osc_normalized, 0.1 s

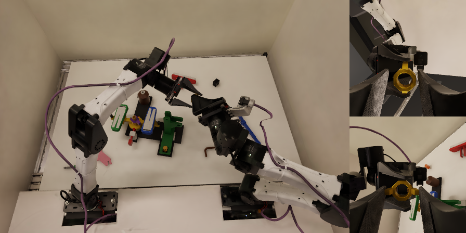R 248 -116 333, 99 14 1, 9 -53 -85, 49. L 259 -103 318, -40 -85 -33, 76 -51 40, 45. Camera -169 -24 945, 51 -1 -86, -4 -100 -1

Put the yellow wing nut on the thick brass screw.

[0.000, 0.001, -0.004, 0.000, 0.000, 0.000, 0.13, 0.008, 0.031, 0.019, 0.000, 0.000, 0.000, -0.12]
